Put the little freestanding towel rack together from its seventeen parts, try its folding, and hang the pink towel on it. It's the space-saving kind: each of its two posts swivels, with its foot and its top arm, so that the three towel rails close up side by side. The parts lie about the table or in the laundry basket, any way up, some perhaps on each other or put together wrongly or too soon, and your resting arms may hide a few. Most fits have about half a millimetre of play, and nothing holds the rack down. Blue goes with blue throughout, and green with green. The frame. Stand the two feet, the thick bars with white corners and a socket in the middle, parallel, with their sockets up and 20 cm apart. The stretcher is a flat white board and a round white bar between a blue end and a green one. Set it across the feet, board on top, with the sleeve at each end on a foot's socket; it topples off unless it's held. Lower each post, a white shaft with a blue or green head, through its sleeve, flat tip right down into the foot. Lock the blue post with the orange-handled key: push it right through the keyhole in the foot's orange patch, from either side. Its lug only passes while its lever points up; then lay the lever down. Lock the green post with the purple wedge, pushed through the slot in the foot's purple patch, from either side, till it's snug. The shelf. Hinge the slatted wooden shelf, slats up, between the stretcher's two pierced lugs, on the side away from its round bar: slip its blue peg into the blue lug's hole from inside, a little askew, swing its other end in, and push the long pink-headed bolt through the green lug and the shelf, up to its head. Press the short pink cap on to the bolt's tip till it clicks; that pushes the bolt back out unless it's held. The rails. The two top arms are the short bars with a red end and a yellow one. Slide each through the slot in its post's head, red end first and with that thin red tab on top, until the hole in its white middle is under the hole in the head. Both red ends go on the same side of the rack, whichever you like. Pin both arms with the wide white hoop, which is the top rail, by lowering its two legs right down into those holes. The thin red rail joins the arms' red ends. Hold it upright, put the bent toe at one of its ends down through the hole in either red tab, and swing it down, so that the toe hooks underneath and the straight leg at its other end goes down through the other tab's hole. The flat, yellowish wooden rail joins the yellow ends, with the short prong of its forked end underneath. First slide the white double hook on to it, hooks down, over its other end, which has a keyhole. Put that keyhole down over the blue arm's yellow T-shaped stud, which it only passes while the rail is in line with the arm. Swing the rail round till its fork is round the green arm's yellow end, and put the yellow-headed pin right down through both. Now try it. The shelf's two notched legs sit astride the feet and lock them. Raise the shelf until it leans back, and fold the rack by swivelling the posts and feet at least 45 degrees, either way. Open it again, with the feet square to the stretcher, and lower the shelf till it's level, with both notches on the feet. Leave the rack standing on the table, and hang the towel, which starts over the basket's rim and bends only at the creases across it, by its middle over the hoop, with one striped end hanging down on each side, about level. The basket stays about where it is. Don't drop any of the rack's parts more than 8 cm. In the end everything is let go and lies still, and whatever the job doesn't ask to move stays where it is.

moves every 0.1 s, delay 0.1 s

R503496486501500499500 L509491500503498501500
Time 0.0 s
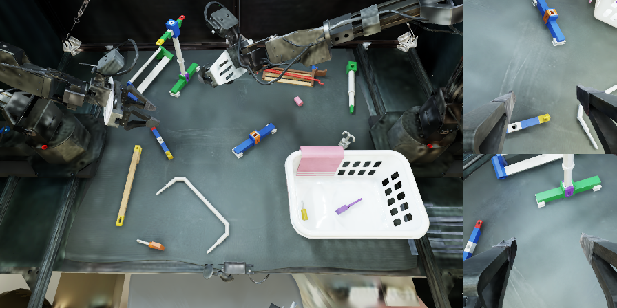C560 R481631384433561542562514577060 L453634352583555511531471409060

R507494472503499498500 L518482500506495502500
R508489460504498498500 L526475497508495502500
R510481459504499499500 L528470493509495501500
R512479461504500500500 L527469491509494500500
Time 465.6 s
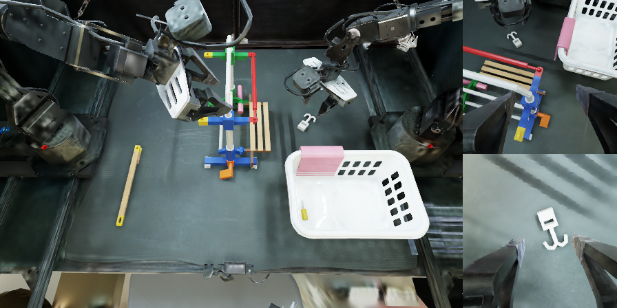C560 R551651366478597486445500583045 L495593331574563524533498406059

R501512508500481499500
R499514509500484500500
R498517507501486500500
R496520504501492500500
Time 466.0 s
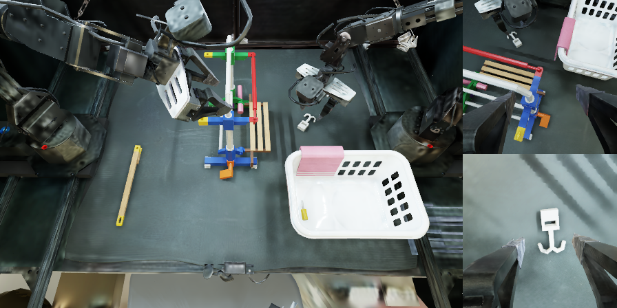C560 R551656367483597481426500567045 L495593331574563524533498406059

R496520502
R497519500
R500517497
R501514496
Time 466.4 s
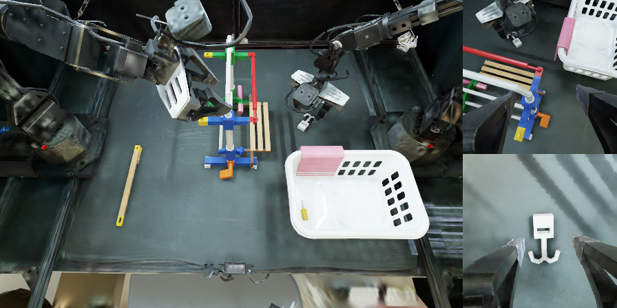C560 R549662368483597482424498565045 L495593331574563524533498406059

R502509497
R502509497
R502509497
R502511497
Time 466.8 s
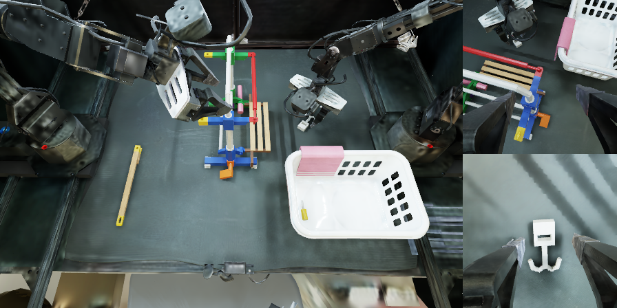C560 R549665368483597482424498565045 L495593331574563524533498406059

R502511497
R502509497
R502506498
R503504499
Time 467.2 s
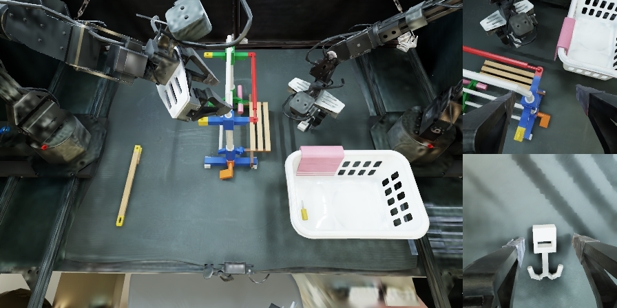C560 R548667367483597482424498565045 L495593331574563524533498406059

R504503498
R503502499
R503502500
R502501500
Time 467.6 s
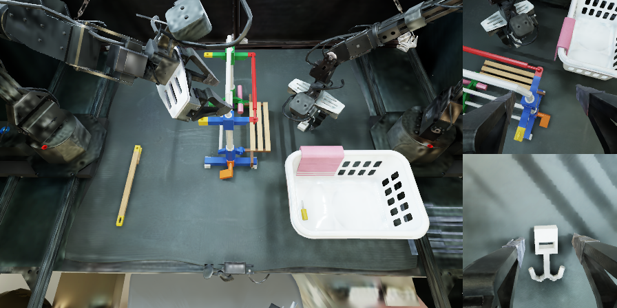C560 R548668367483597482423499564045 L495593331574563524533498406059

hold
hold
hold
R500500501500500500460
R500501500499500500460
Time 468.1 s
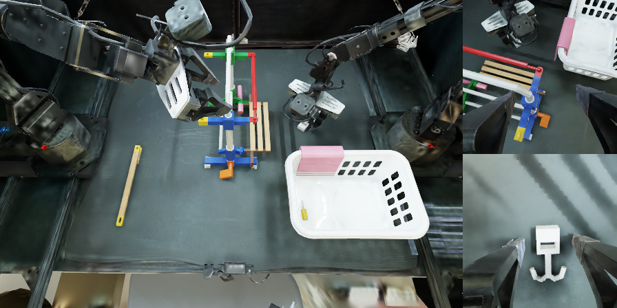C560 R549668367484597482423499564038 L495593331574563524533498406059

R500500500500500500470
R500500500500500500480
R500500500500500500480
R500500500500500499480
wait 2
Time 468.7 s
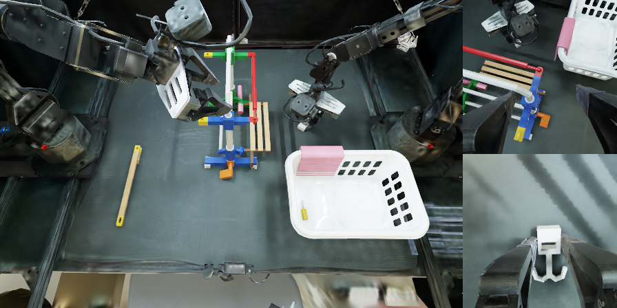C560 R549668367484597481423499564021 L495593331574563524533498406059

hold
hold
R498487500 L493510494504506505486
R498474500 L486520489508512509486
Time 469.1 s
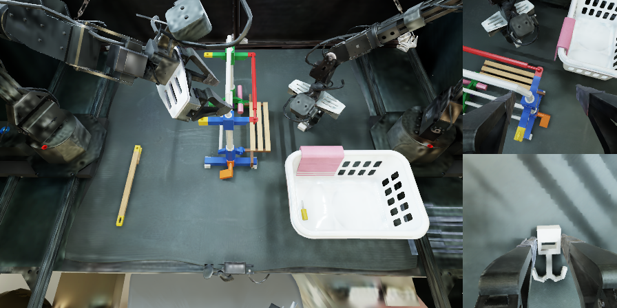C560 R549668367485597481423501564021 L495594331574563524532499405057

R496462500500500502490 L482525486509514511492
R494455501501501504490 L481524487508514511500
R495463501501501503490 L485519490506510509500
R488466501503506508490 L483520491507511509500
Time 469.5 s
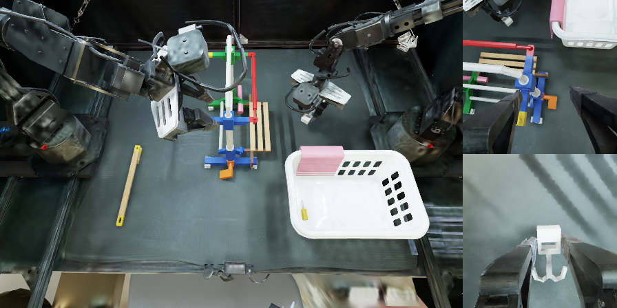C560 R550657366485597481424501565021 L490601327569570520516512402046

R481466500503511513490 L480523490509514511500
R477464498503514517490 L476526488509516512500
R477465497503515518490 L475527487509516513500
R480467495501515517490 L474526489509516513500
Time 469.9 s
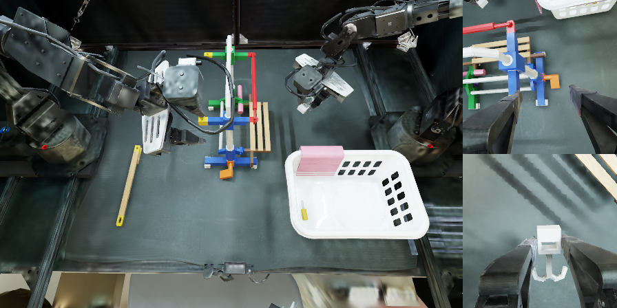C560 R544646367470594487434489575021 L484609323562576516497523403046

R482468494500514517490 L474526489509517512500
R484469493498514517490 L474525491508517512500
R485467493498514518490 L473525491508517512500
R486467493497513518490 L472525491507517512500
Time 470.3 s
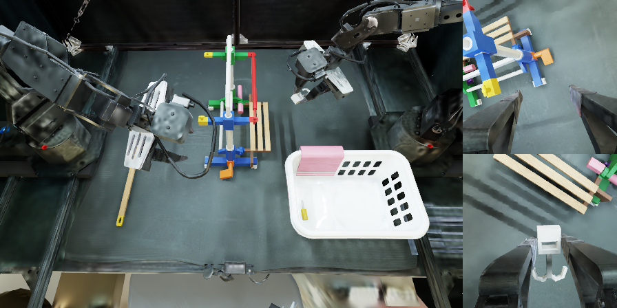C560 R538635366450587494453478585021 L476618320554583513472532409046

R487466493496513518490 L472525492507517512500
R489466493494513518490 L472524492507518512500
R490465493494512519490 L471523493507518512500
R492465493493512519490 L470523494506518512500
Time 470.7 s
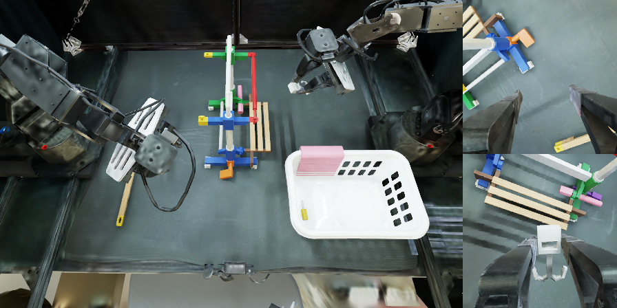C560 R534624364433574500473475593021 L467626317544589510448534422046

R494464492492511518490 L470522494506518511500
R496465492491510518490 L469522495505518511500
R497464493491510518490 L468522495505518512500
R498464493490509519490 L468521496505518512500
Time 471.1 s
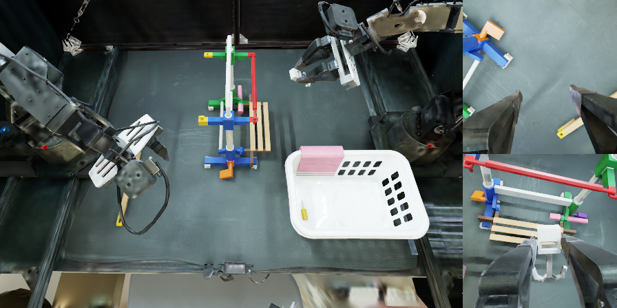C560 R533612362419558504491481598021 L457633315534594508427532439046

R500464492490508519490 L468521497505518512500
R502465494489508518490 L468519497504519512500
R503465494489507518490 L467519498504519512500
R502478496493504512490 L467519499504519512500
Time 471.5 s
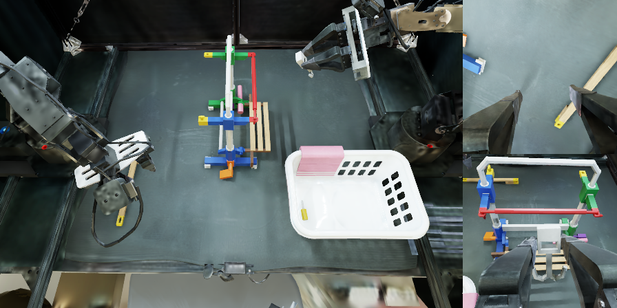C560 R533599360409540507505493600021 L448639313523597507411524461046

R500490498497502506490 L466520499503519512500
R499498498 L477513500502511508500
L478512501502510508500
L478511502502511508500
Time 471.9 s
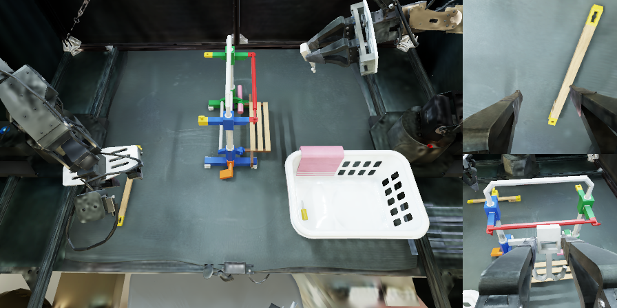C560 R534595359406533508508498600021 L439644313514599506403515481046

L477511501501511508500
L483509501501507506500
L485507501501506505500
L486507502501506505500
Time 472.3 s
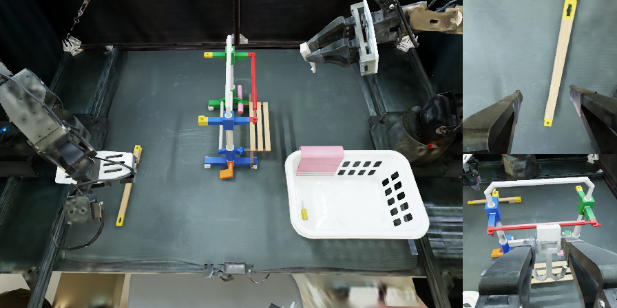C560 R534595359406533508508498600021 L434646313509599506401509493046

L486507501501506505500
L486507501500505505500
L487507501500505505500
L487507502501505505500
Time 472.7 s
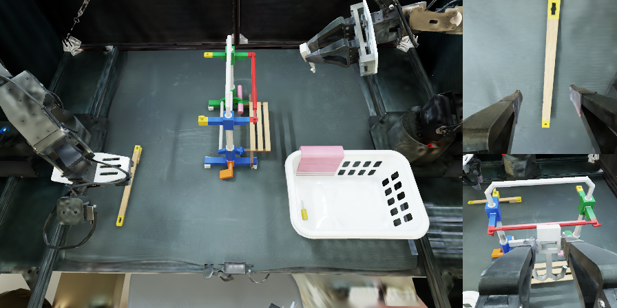C560 R533595359406533508508498600021 L431648313505600506400505500046

L486507502501505505500
L489505501501503504500
L492504501
L494503501
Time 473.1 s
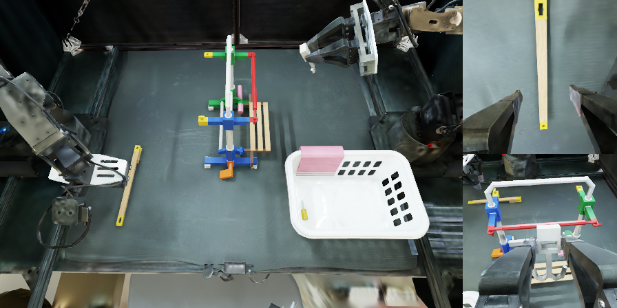C560 R533595359406533508508498600021 L429649313503600507400503505046

L494503501
L494503501
L494503501
L496502501
L498502500
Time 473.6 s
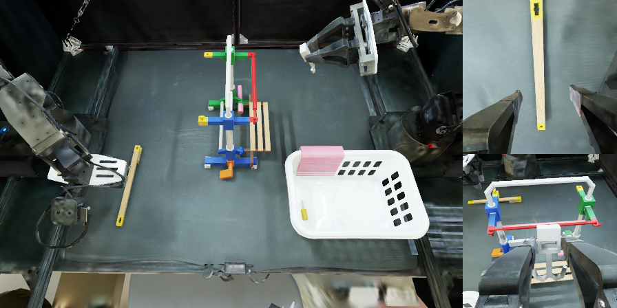C560 R533595359406533508508498600021 L428649313502600507400502505046

hold
L499502501
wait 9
L503514501500500500490
L504526502500501500490
L506529502499501499495
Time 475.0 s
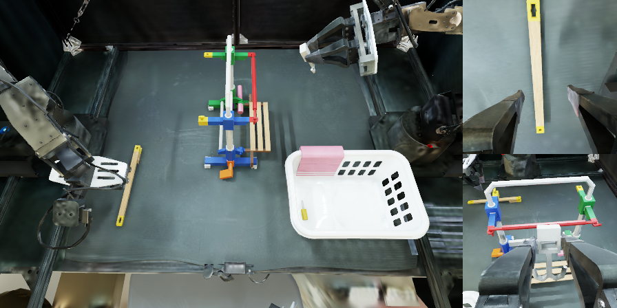C560 R533595359406533508508498600021 L427652313501600507400500506040

L506525503
L505521504
L504518503
L503514503
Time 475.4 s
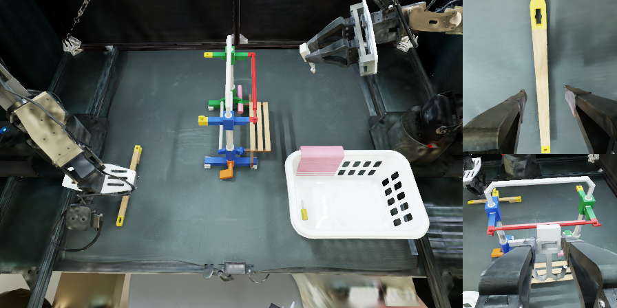C560 R533595359406533508508498600021 L429661314501600507400501507037

L502512502
L502507503
L501506502
L501507503
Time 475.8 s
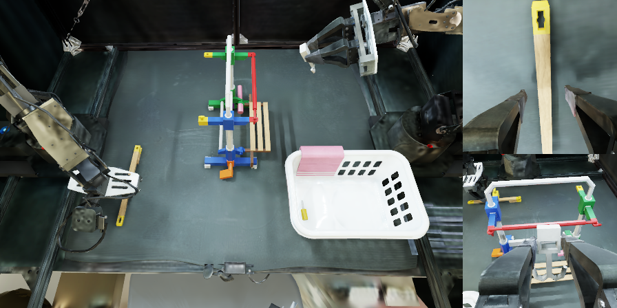C560 R533595359406533508508498600021 L429665314501600506400501507037

L502508502
L501508503
L501506502
L501503502
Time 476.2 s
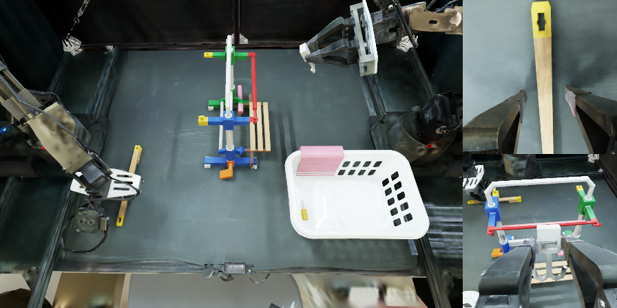C560 R533595359406533508508498600022 L429668314501600506400501507037

L501501502
L501501502
L501501502
L501500502
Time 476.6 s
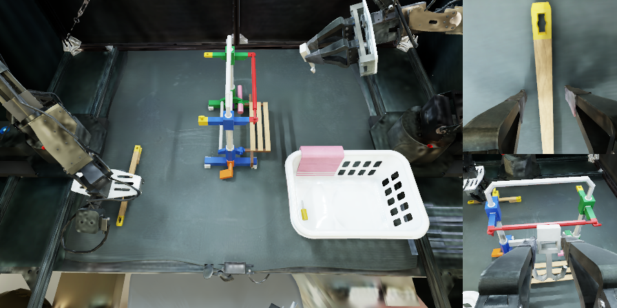C560 R533595359406533508508498600022 L429668314501600506400501507037

L501500502
hold
hold
hold
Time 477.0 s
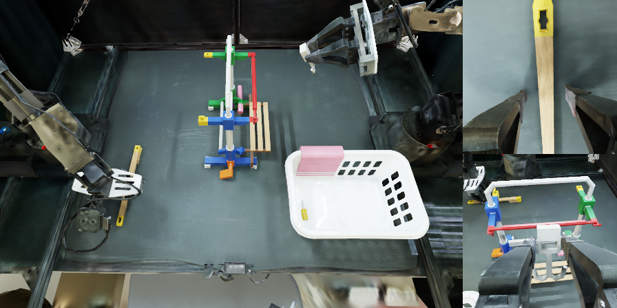C560 R533595359406533508508498600022 L429668315501600507400501507037

hold
L501499499500500500464
L500500500500500500464
L500500500500500500478
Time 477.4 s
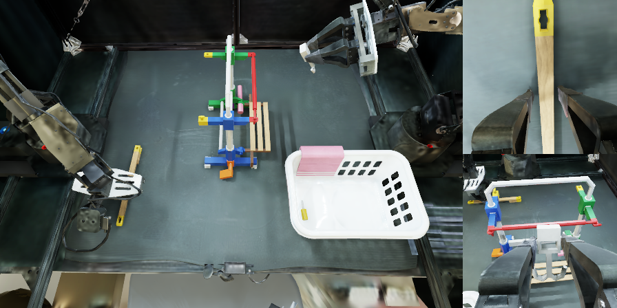C560 R533595359406533508508498600022 L429668315501600507400501507018

L501499499500500500489
L500500500500500500489
L500500499500500500489
R489499490500498503490 L500491500
R478498479499495505490 L500483500
R471498471499493507490 L502476498
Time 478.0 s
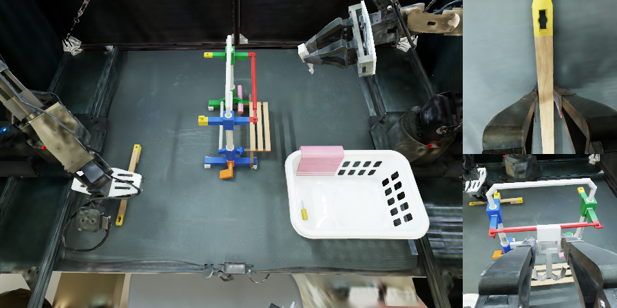C560 R531595357405531507507499600022 L429667315501600507400500506013

R479498479499495505490 L503481496
R481498478500496506490 L505477494
R479497474500496507490 L506470494499499499490
R476498466500495508490 L507465493498498499490
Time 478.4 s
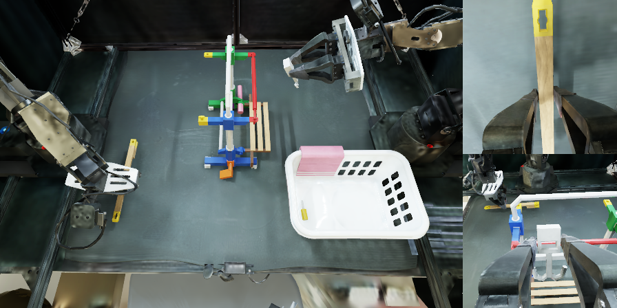C560 R524596348403526500501501600022 L429660315501600508400500505013

R483498475500496505490 L505473494
R484496476500498506490 L512477490499494499490
R482494472500498507490 L519477484499489499490
R479494464500498509490 L524476481498486499490
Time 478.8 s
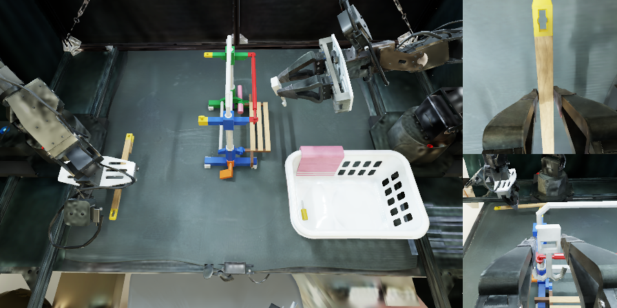C560 R517598338402521496496501600022 L431651313501600507400501500013

R484491474500499508490 L518483485498490499490
R485490474500500508490 L518484485499490499490
R483491471500501509490 L520482483499489499490
R483491463500501510490 L524479482498487499490
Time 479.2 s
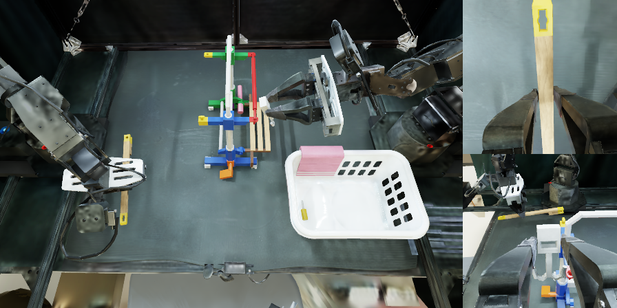C560 R511599327401514495495502600021 L438645309501600507401502486013

R487490472500501508490 L519483486498490499490
R489491473500502508490 L518484487498490499490
R489492470500504509490 L520482485499488499490
R489492461500504511490 L523479483498486498490
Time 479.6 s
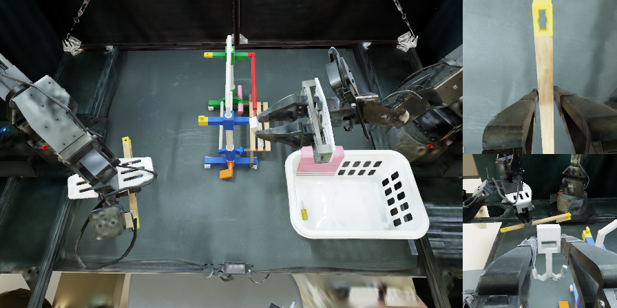C560 R507599316400507497497502600022 L444640304500600506404502472013

R493491471499503509490 L518484487499490499490
R496493473500504509490 L518484487498490499490
R498495470500506510490 L520482486498488499490
R499496460500506511490 L523479484498486498490
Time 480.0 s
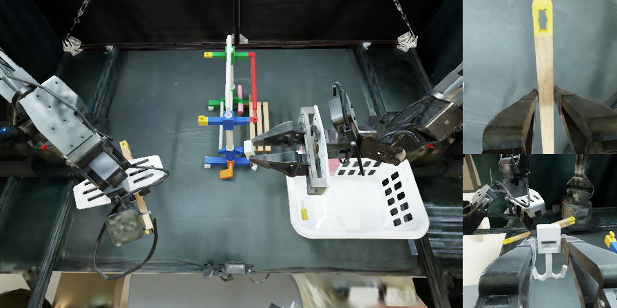C560 R504601305400498502502501600022 L450635300500600506409502458013

R501493471500504509490 L516485488499491498490
R505495474500505509490 L516484489498491499490
R509498473500507510490 L518483488498489499490
R513500464501507511490 L522480488498486498490
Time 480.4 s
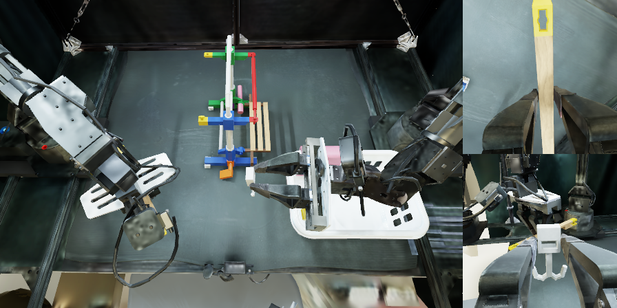C560 R505603294401489509509501600022 L456631297500600505416503446013

R511498471501504508490 L517484490498490498490
R503498477501505509490 L520480488498487498490
R495500478502506511490 L525475485498482498490
R496498484501504508490 L529471484497479498490
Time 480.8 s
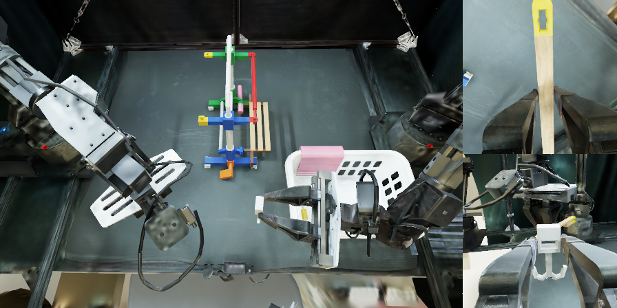C560 R508607284403480515515499599022 L462626293500600505426503433013

R499493491500502505490 L530471485497478498490
R500488498499501503490 L529472487497478498490
R500488500 L526474489497479498490
R500487499498500503490 L517480493498487498490
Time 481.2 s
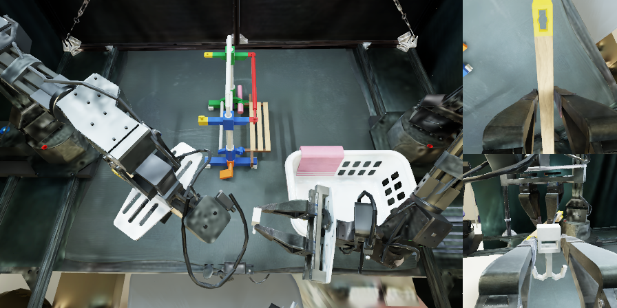C560 R507609281404476518519498598022 L472619289499600503448502415013

R501487499498499503490 L515481494498488498490
R501488500 L513482494498488498490
R501490500 L513481495498487498490
R501493501 L511484497498491498490
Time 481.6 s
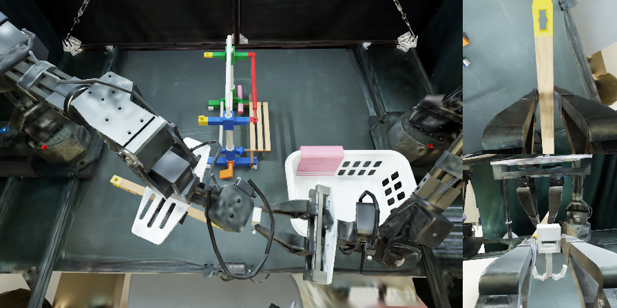C560 R507607281405475517518499598022 L477615287499600502463502407013

R500497502 L509485498498492498490
R500498500 L508486498498493498490
L507486498498492498490
L508485498498492498490
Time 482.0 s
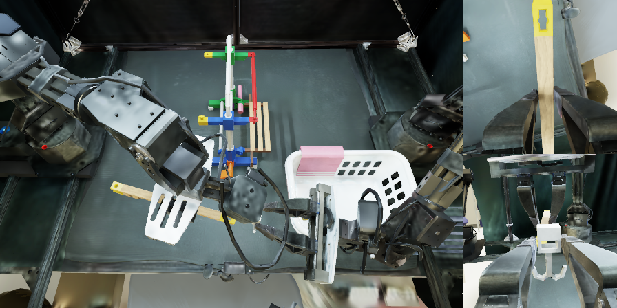C560 R507606281405474517518499598022 L480612286499600502473501404013

L507486498498493498490
L507487498498494498490
L505488499498496498490
L502490500498498498490
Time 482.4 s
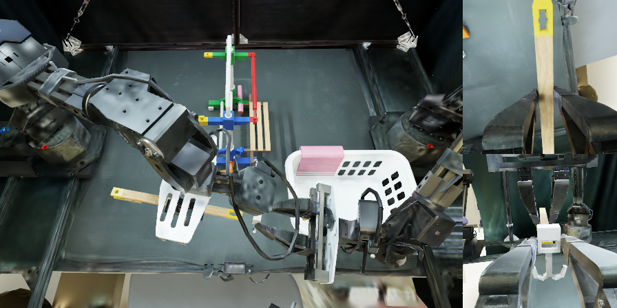C560 R507606281405474517518500598022 L482611286499600501481501402013

L501491500
L501491499
L501491500
L501491500
L500492500
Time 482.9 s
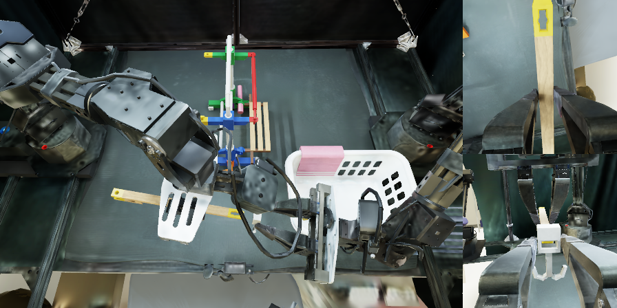C560 R507606281405474517518500598022 L482610286499600500482500402013

L499493500
L500493500
L500494500
L499495500
L499497500
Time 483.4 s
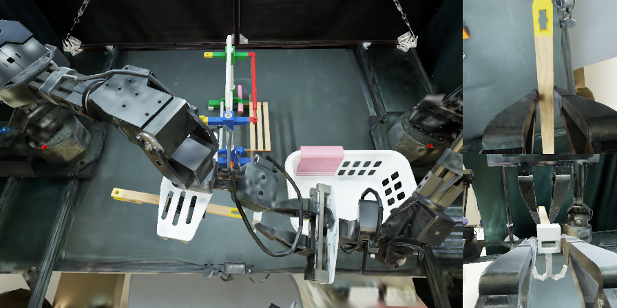C560 R507606281405474517518500598022 L482609286500600500482500402013

hold
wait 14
R497500501
R495500502
R493500502500499499490
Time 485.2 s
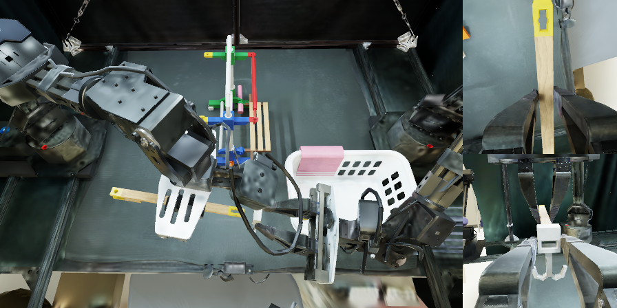C560 R507606281405474517518500598022 L482608286501600499482499402013

R492500502
R493499502
R496500501
hold
